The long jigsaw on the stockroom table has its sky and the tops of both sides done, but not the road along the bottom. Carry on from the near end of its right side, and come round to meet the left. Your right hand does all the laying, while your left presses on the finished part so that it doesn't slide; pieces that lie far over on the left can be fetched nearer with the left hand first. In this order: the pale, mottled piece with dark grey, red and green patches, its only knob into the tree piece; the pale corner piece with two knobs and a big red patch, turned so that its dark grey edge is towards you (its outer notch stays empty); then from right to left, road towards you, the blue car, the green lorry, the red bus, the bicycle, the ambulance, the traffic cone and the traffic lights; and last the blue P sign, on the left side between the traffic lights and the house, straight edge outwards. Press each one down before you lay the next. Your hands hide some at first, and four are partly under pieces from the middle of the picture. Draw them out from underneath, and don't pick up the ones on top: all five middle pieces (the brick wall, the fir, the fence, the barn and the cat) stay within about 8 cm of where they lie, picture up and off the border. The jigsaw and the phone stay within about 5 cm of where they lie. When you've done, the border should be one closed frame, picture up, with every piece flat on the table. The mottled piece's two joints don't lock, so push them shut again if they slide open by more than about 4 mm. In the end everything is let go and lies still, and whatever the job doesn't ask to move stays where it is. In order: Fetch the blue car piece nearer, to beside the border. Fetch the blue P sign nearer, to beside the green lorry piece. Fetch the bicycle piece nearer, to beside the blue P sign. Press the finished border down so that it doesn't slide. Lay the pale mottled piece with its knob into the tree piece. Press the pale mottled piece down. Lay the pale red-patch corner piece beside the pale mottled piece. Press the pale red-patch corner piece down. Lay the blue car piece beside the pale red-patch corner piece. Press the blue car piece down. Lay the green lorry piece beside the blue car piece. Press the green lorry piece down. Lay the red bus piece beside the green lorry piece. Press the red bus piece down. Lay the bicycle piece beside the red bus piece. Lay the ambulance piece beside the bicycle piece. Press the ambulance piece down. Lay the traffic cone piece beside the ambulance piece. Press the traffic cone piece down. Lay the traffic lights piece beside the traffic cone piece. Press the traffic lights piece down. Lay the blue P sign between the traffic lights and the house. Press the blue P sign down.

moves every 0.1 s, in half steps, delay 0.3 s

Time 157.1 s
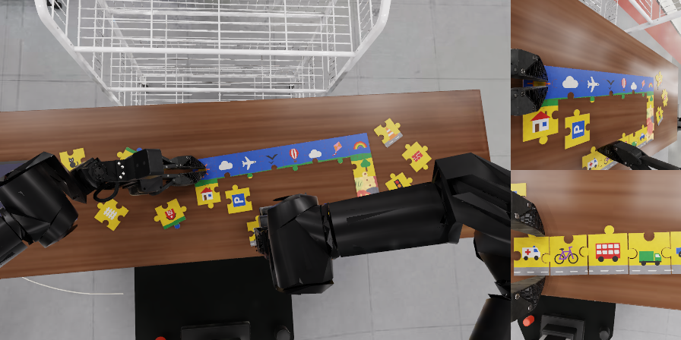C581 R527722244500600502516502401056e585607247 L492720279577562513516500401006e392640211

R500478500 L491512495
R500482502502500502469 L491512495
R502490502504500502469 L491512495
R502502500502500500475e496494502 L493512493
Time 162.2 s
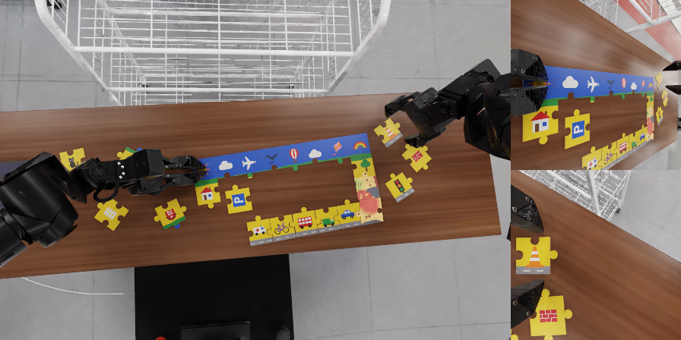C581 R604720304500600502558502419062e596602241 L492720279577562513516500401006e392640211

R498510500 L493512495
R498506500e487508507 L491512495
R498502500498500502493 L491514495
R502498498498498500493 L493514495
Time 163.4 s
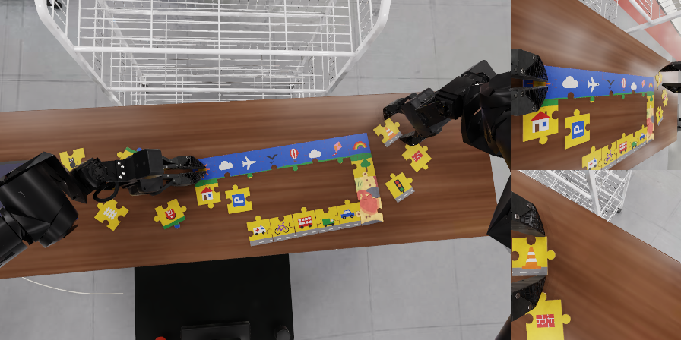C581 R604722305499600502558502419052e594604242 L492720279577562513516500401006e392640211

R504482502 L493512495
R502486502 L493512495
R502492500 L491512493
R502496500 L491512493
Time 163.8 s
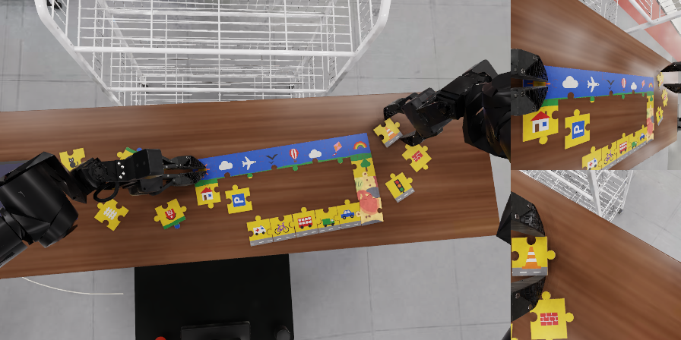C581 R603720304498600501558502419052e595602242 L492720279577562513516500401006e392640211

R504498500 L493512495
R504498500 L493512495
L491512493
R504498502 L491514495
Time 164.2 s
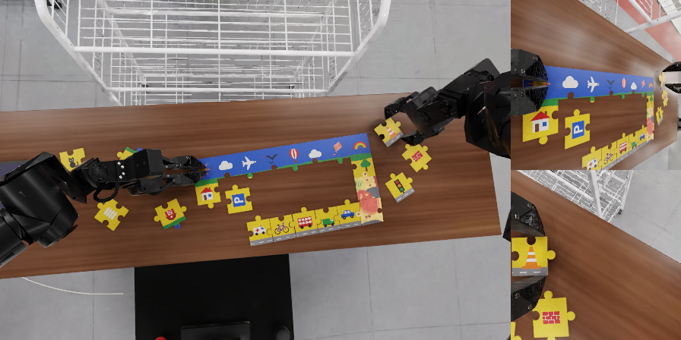C581 R603719304498600501558502419052e595601242 L492720279577562513516500401006e392640211

L493514495
L491514495
L491514495
L491514495
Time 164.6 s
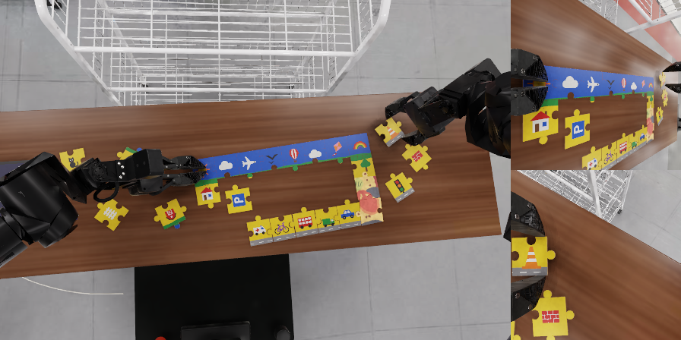C581 R604719304499600502558502419052e596600241 L492720279577562513516500401006e392640211

R481488488498502500490 L491512495
R461474476500504500490 L491512495
R434468460500508502490 L491512495
R418468448500512502490 L491512495
R399480434500512502490 L493512495
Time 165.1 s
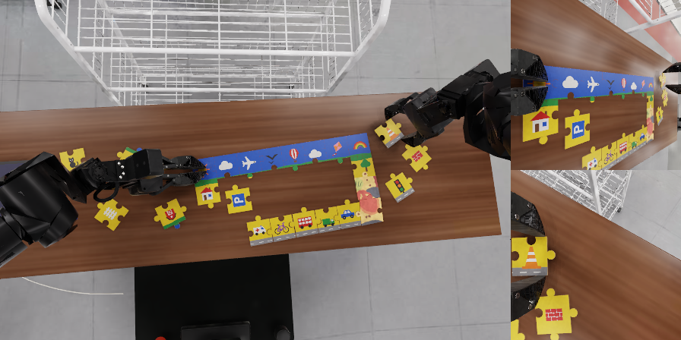C581 R602717303499600501557501418052e596597241 L492720279577562513516500401006e392640211

R392490426500514502490 L493512495
R386498421498514502490 L491512493
R390498422498512502490e500484496 L491512493
R388498425500512502490e492494505 L493512495
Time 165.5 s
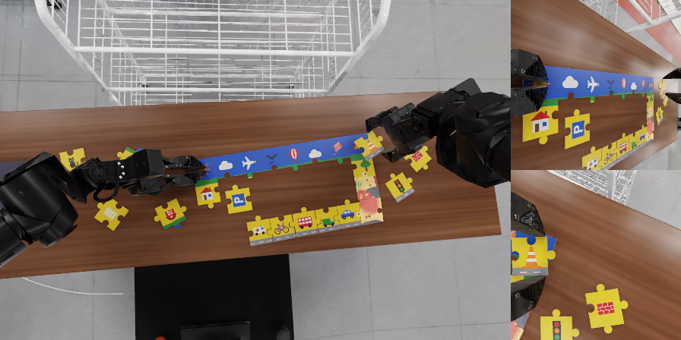C581 R586713292500600502549502413052e600583237 L492720279577562513516500401006e392640211

R386498423500514502490 L491512495
R386498421498512500490 L491512495
R388498423500512500490 L493514495
R390500422500512500490 L493514495
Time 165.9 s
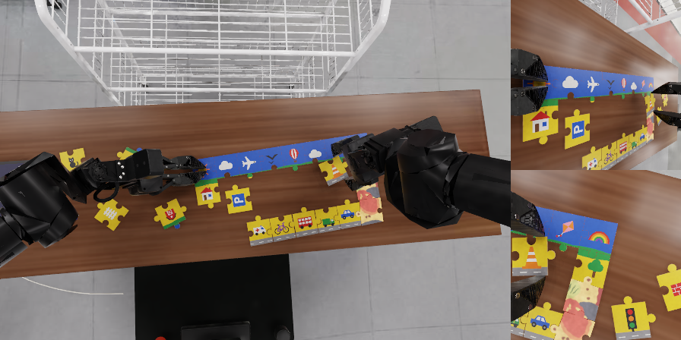C581 R565713277499600502538502408052e598580238 L492720279577562513516500401006e392640211

R390500420498512502490 L491514495
R388502423498512502490 L491512495
R390504424500512500490 L491512495
R397514430500512500490 L491512495
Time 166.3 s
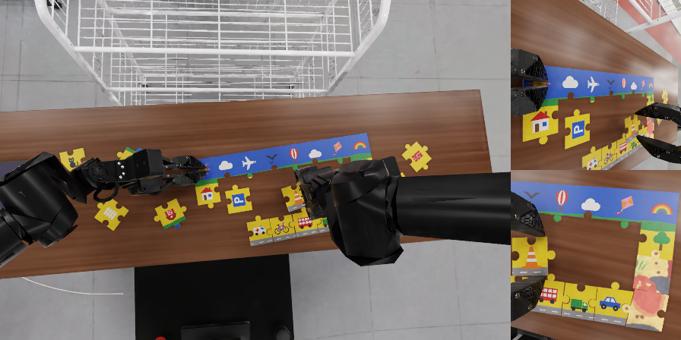C581 R544713262500600502528502404052e590582244 L492720279577562513516500401006e392640211

R405524437498510502490e434578525 L491512495
R429530453498508502490e449570515 L491510495
R446530463498506500490 L493510495
R474524482 L493510495
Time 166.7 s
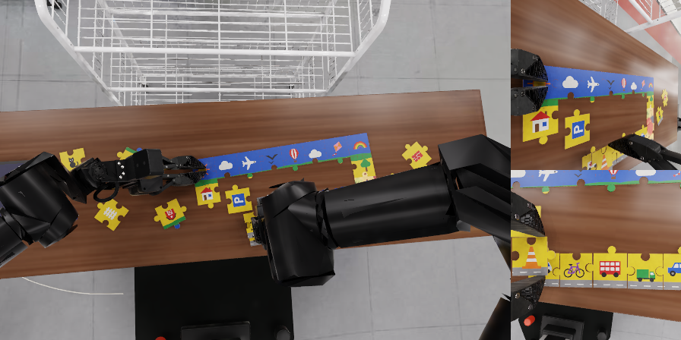C581 R523714248500600502518502402052e577592251 L492720279577562513516500401006e392640211

R491516495 L491512493
R500508504 L491512493
L493512495
L493512495
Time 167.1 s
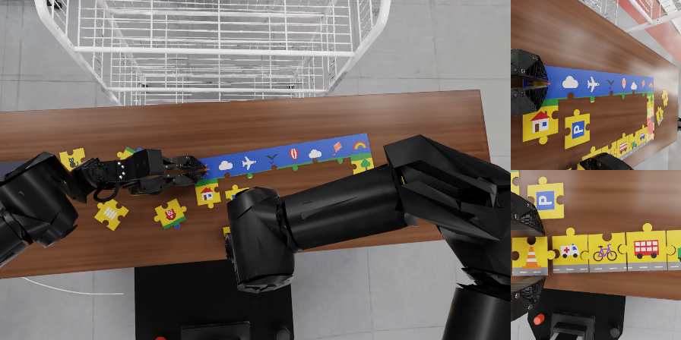C581 R514719241500600501515501401052e569602253 L492720279577562513516500401006e392640211

L491514493
L491514495
L491514495
L491514495
L491514495
R502502498 L491514495
R502504498 L491514495
R502506498 L491514495
R502504500 L491514495
R500502500 L491514495
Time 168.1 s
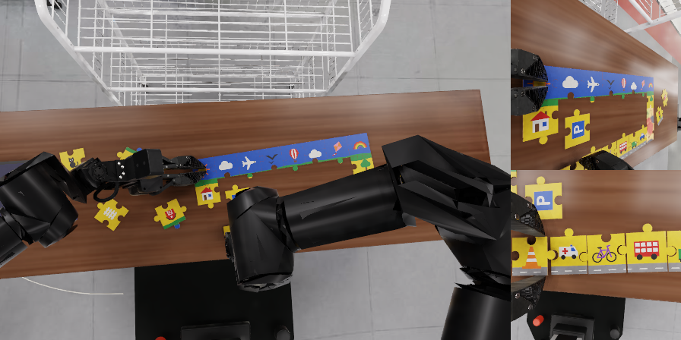C581 R514720242500600501515501401052e569603253 L492720279577562513516500401006e392640211

R500502502 L491514495
R500502502 L491514493
R500504500 L491514495
L491514495
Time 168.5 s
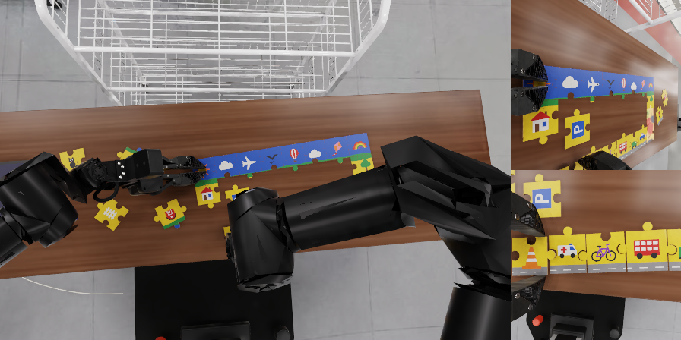C581 R515721241500600501515501401052e569603253 L492720279577562513516500401006e392640211

R500504500 L491514493
L491514495
L491514495
L491514493
L491514495
L491514495
L491514493
L491514495
L491514495
R500498500 L491514493
R500492500 L491514495
R500494500 L491514495
R500498504 L491514493
R502500504 L491514495
R502500502 L491514495
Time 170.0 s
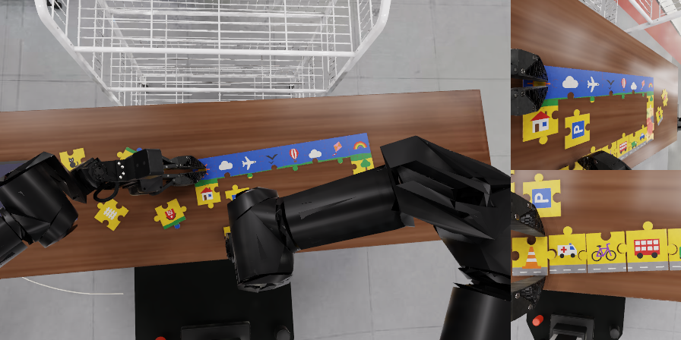C581 R515721241500600501515501401052e569603253 L492720279577562513516500401006e392640211

R502502502 L491514493
L491514495
R502504502 L493514495
R500504500 L491514493
R500504500 L491514493
L491514495
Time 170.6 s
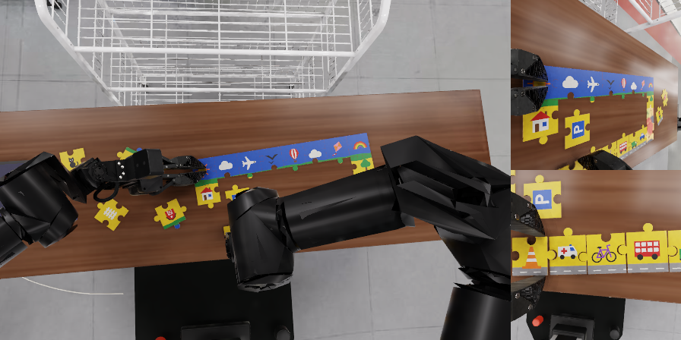C581 R515721242500600501515501401052e569603253 L492720279577562513516500401006e392640211

L491514495
L491514493
L491514495
L493514495
L491514493
L491514493
L491514495
L491514495
L491514493
L491514495
R502500500 L493514495
R504500502 L491514493
R504500502 L491514493
R506500501 L491514495
R508500501 L491514495
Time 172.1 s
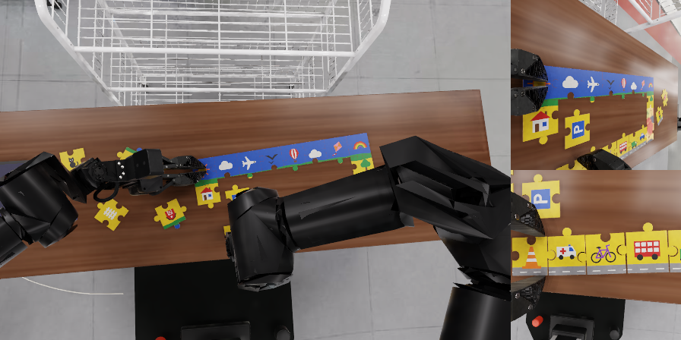C581 R515722242500600501515501401052e569603253 L492720279577562513516500401006e392640211

R508500501 L491514493
R506500501 L491514495
R504500500 L493514495
R504500500 L491514493
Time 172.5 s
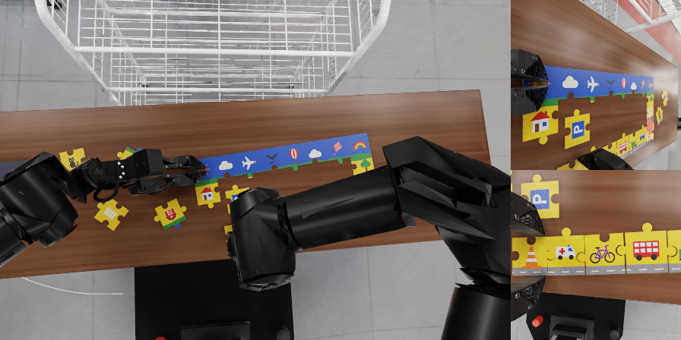C581 R515722242500600501515501401052e569603252 L492720279577562513516500401006e392640211

L491514493
L491512495
L491512495
L493512493
L491512495
R502500500500500500514 L491512495
R500500500500500500508 L491512495
R498498500500500502506 L493512495
R496496500 L491512493
R496486502 L491512495
